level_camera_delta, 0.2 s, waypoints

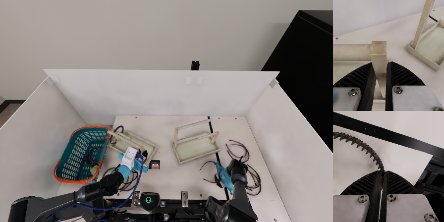R 305 872 187, -7 100 -2, 32 1 -95, 2. L -125 724 304, 39 50 77, 89 1 -46, 15. Camera 923, 1 77 64, 100 -1 0

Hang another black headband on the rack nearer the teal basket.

R502495503501500499498 L500501500500500501485
